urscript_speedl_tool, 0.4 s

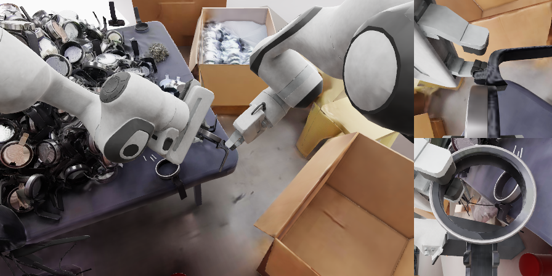R 61 574 434, -71 47 -52, 21 85 48, 45. L -17 545 454, 56 79 26, -45 55 -70, 19. Camera 696, -1 78 62, 100 1 0

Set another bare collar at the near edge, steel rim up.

speedl(in_tool([0.000, 0.000, 0.007, 0.00, 0.01, 0.01]), a=5) # right
rq_move(107) # right
speedl(in_tool([0.000, 0.000, 0.000, 0.00, 0.00, 0.00]), a=5) # left
rq_move(214) # left
